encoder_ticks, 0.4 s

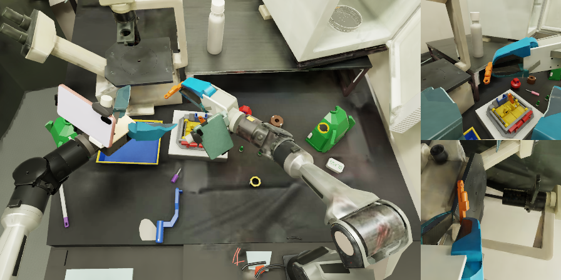R joints 19 91 -53 -54 -34 86, 473 -12 229, 72 67 -17, 6 19 98, 15. L joints 3 75 -52 89 -46 63, 406 74 259, 66 -73 -18, -74 -67 0, 33. Camera -2 10 846, 45 -10 -89, -12 -99 5
2267,3078,1446,1435,1664,3027,15,2081,2906,1453,3062,1530,2764,33

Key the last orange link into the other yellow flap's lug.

2233,3116,1382,1313,1508,2942,9,2081,2905,1446,3061,1532,2767,33
